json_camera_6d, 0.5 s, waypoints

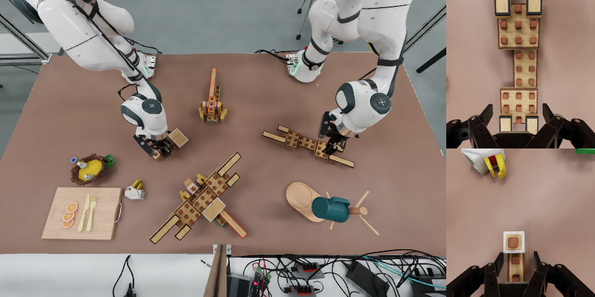R -324 18 966, -17 50 85, -71 -66 25, 60. L 507 -21 900, 3 35 94, 37 -87 32, 89. Camera 939, -2 -34 -94
{"right": {"position": [-0.324, 0.018, 0.966], "rotation": [-0.686, 0.557, -0.468, -0.706, -0.663, 0.247], "gripper": 0.060}, "left": {"position": [0.507, -0.021, 0.900], "rotation": [-0.930, -0.335, 0.152, 0.367, -0.874, 0.318], "gripper": 0.089}}

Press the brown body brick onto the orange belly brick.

{"right": {"position": [-0.322, 0.022, 0.971], "rotation": [-0.688, 0.557, -0.465, -0.706, -0.664, 0.248], "gripper": 0.059}, "left": {"position": [0.507, -0.021, 0.900], "rotation": [-0.930, -0.335, 0.151, 0.366, -0.874, 0.318], "gripper": 0.090}}
